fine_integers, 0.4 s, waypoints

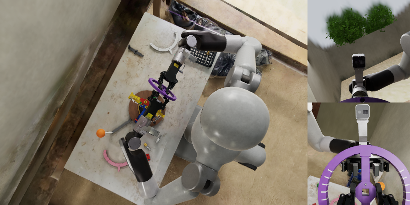R 298 -76 467, 5 99 10, 92 -8 39, 34. L 290 -43 494, -14 -98 13, -92 8 -39, 28. Camera 256 127 1434, 6 -12 -99, -91 -42 0
29769,-7594,46679,-9706,-13986,-15966,3388,28978,-4344,49370,7924,-14207,14682,2817

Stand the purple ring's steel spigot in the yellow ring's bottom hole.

29766,-7592,46678,-9719,-13993,-15970,0,28845,-4466,49441,7910,-14226,14688,2427
